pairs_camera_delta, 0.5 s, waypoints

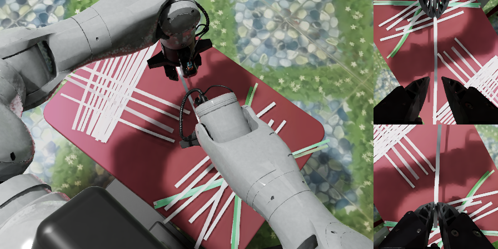R 50 30 981, -8 10 99, 92 -37 11, 7. L -10 -121 998, 6 42 91, -94 34 -9, 25. Camera 1040, 0 -27 -96

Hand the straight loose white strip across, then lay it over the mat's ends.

R: position x=+0 y=-1 z=+0 rotation rx=+0.1 ry=+0.0 rz=-0.2 grip=-7 | L: position x=+1 y=+1 z=+1 rotation rx=+0.0 ry=+0.1 rz=+0.2 grip=-1
